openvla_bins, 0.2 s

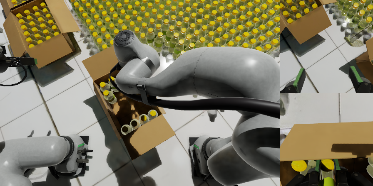R -38 -81 813, 4 29 96, 48 83 -27, 30. L -467 -127 607, 3 -21 98, 100 -1 -4, 91. Camera 929, -4 -28 -96

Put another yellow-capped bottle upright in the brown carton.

128 128 128 128 128 128 0 128 128 128 128 128 128 255
